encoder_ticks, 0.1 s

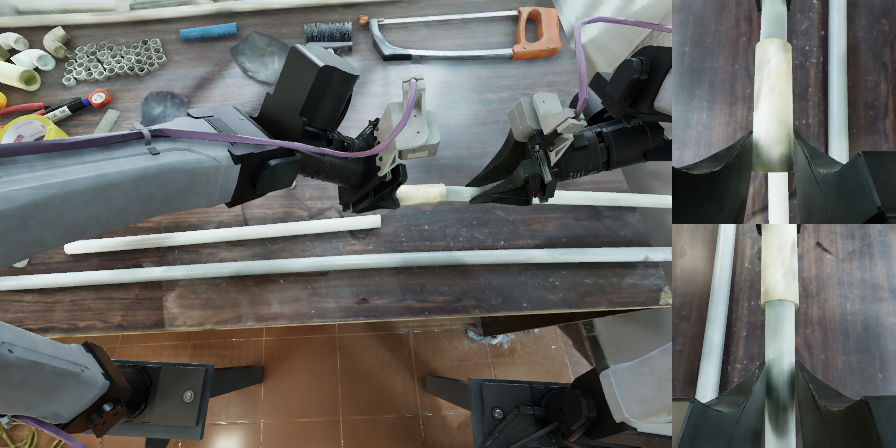R joints -5 109 72 -75 -63 -114, 294 -187 91, -10 90 -42, 99 11 -1, 21. L joints -42 103 66 -5 36 25, 281 -66 103, 7 -84 -54, -99 -10 3, 28. Camera 59 -8 540, 37 5 -93, 5 -100 -3
1995,3294,2869,1194,1331,746,21,1572,3219,2799,1992,2453,2334,28

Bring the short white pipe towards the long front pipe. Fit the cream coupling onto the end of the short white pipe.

1995,3294,2869,1194,1331,746,0,1559,3226,2831,1941,2422,2351,0
